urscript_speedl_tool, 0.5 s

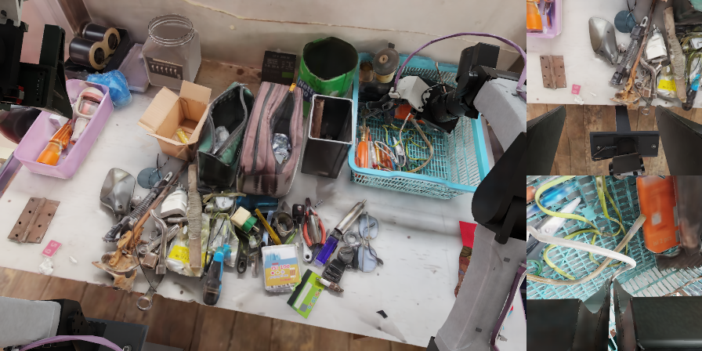R 449 620 514, -7 89 45, 41 -39 82, 3. L -300 357 310, 7 87 48, 99 -1 -13, 87. Camera 726, 4 87 50, 100 -5 0

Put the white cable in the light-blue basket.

speedl(in_tool([-0.013, -0.010, 0.030, 0.02, 0.00, -0.01]), a=5) # right
rq_move(255) # right
speedl(in_tool([0.000, 0.000, 0.000, 0.00, 0.00, 0.00]), a=5) # left
rq_move(0) # left
